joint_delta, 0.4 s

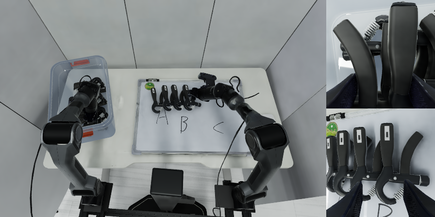R joints 18 107 -74 28 32 -4, 432 -124 135, 42 39 -82, 8 -91 -40, 47. L joints 2 105 -70 20 63 -108, 329 377 103, -5 30 -95, 99 16 0, 56. Camera -89 6 961, 47 2 -88, 3 -100 -1

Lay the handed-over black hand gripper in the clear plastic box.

R495510500492476507501 L497510513513492487459
